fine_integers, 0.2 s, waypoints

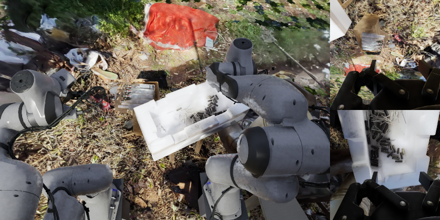R 443 -353 233, 17 -3 -99, 95 29 15, 89. L 350 353 350, 45 -2 -89, 4 100 0, 89. Camera -197 -28 1084, 53 -1 -85, -7 -100 -2
44317,-35284,23299,17831,23952,1116,8880,34969,35250,35005,531,26685,-92,8880

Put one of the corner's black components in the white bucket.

47050,-35404,19506,21414,21487,447,8880,34969,35250,35005,531,26685,-92,8880
